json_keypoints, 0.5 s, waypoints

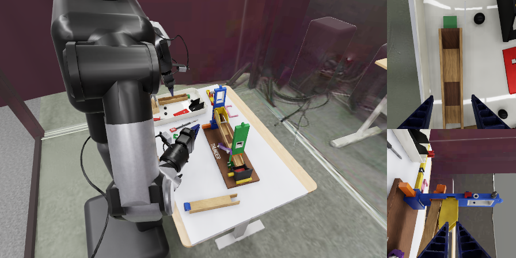R 250 -1 143, 70 70 -8, 7 5 100, 12. L 248 357 75, 21 -1 -98, -3 -100 0, 51. Camera -19 -605 821, 26 64 -72, 92 -38 0
{"right": {"points": [165.3, -85.2, 153.3, 248.7, -1.5, 127.4, 250.8, 0.2, 159.2]}, "left": {"points": [223.2, 358.3, 192.9, 246.8, 321.7, 75.6, 249.0, 392.3, 75.3]}}

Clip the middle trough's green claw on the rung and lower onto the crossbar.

{"right": {"points": [165.3, -85.1, 153.3, 248.8, -1.4, 127.5, 250.9, 0.3, 159.2]}, "left": {"points": [223.6, 358.9, 185.0, 247.0, 322.7, 67.6, 249.1, 393.2, 67.5]}}
